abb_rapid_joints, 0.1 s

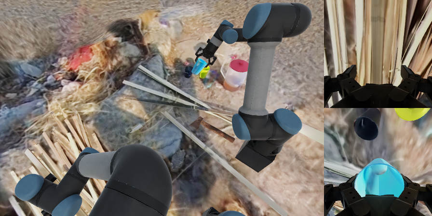R joints -230 -55 93 -112 -62 16, 570 -547 236, 21 48 -85, -90 -24 -36, 68. L joints -164 -52 99 -135 -90 16, 561 554 167, -2 0 -100, 1 -100 0, 85. Camera 157 405 1042, 38 -47 -80, -78 -63 0
T_ROB_R: MoveAbsJ [-230.2,-54.8,92.5,-112.0,-62.1,16.4], vmax, fine, tool0;
T_ROB_R: g_MoveTo 68.2;
T_ROB_L: MoveAbsJ [-163.7,-52.5,98.9,-135.1,-89.7,15.8], vmax, fine, tool0;
T_ROB_L: g_MoveTo 84.6;

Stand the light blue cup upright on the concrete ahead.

T_ROB_R: MoveAbsJ [-229.4,-54.7,92.3,-112.1,-62.5,16.7], vmax, fine, tool0;
T_ROB_R: g_MoveTo 28.1;
